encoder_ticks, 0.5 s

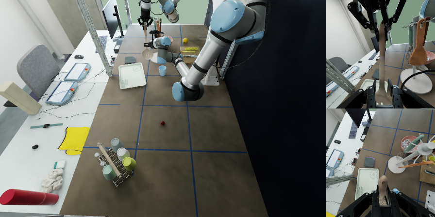R joints 54 -27 102 -133 111 122, 580 -150 417, 17 -14 -98, -96 -27 -13, 25. L joints -34 -134 -90 -146 -87 -9, 567 -59 308, 56 -68 -47, -83 -48 -28, 37. Camera 388 1139 999, 2 -58 -81, -100 -2 -1
2661,1742,3203,530,3306,3433,25,1661,525,1025,382,1054,1950,37

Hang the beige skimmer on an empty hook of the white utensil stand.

2661,1742,3203,531,3305,3434,0,1660,544,987,401,1054,1950,48
